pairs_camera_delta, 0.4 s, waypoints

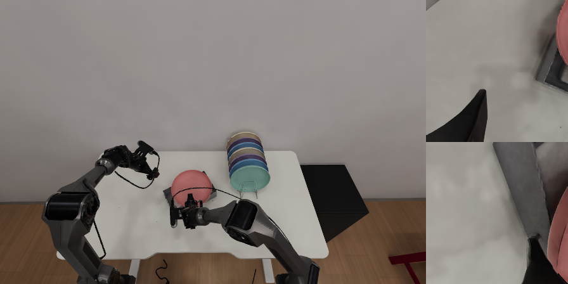R -98 307 954, -7 18 98, -9 -98 17, 29. L -289 119 925, 20 35 91, 81 46 -36, 100. Camera 1005, 0 -66 -75

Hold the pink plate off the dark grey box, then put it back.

R: position x=-1 y=+1 z=+15 rotation rx=+0.1 ry=+0.2 rz=+0.9 grip=-1 | L: position x=+0 y=+0 z=+0
